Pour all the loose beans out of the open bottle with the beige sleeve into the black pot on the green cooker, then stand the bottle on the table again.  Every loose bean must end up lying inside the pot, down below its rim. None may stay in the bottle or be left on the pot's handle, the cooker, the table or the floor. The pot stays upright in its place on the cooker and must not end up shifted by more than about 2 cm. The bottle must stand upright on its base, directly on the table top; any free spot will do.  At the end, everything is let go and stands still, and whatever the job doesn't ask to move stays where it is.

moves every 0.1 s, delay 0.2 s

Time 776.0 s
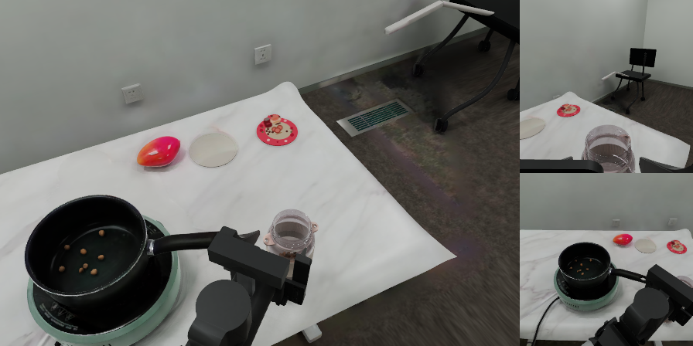C548 R509637336539501592592500461075

R498484493
R500489497
R500494499
R500494500
R501492500
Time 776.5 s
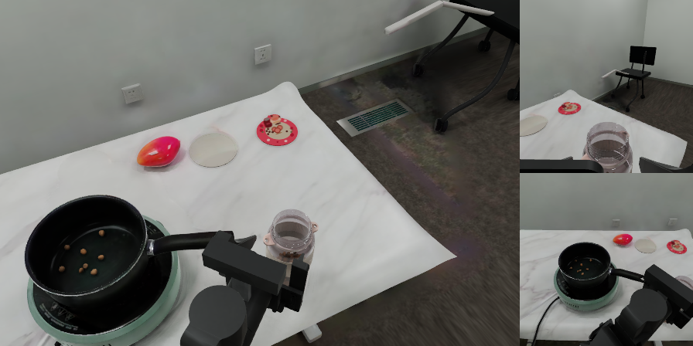C548 R508636333539503592592500461075

R501491500
R501492500
R501495500
hold
hold
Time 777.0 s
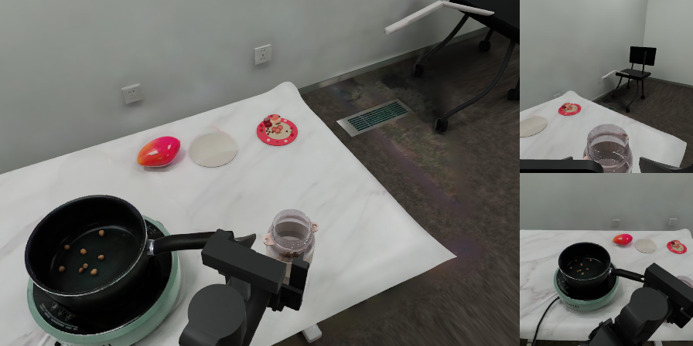C548 R508634333539502592592500461075

hold
hold
hold
hold
hold
